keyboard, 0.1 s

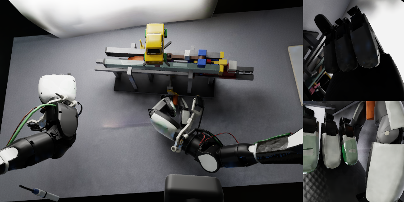R -10 823 245, 12 87 48, 98 -2 -20, 15, tips 48 93 67, 50 53 72, 23 76 8, 36 74 -7, 49 74 -22. L -325 721 218, 19 97 15, -26 -9 96, 37, tips 26 -110 65, 26 -47 68, 13 -81 2, 28 -79 -10, 44 -78 -23. Camera 852, -10 95 29, 99 11 0

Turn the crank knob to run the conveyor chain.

R> a2 f1 x15 L> x2
